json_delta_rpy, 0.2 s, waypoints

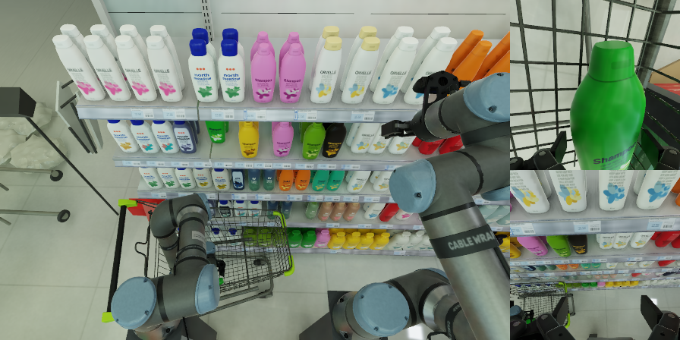R 376 -369 422, 49 -1 -87, -3 -100 0, 88. L 232 292 -697, -39 13 -91, -90 -26 34, 87. Camera -124 -7 1001, 55 2 -83, 3 -100 -1

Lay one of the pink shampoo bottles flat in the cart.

{"left": {"position": {"x": 5.3, "y": -4.5, "z": 24.6}, "rotation": {"roll": 0.1, "pitch": -0.2, "yaw": 0.0}, "grip": 1.00}}
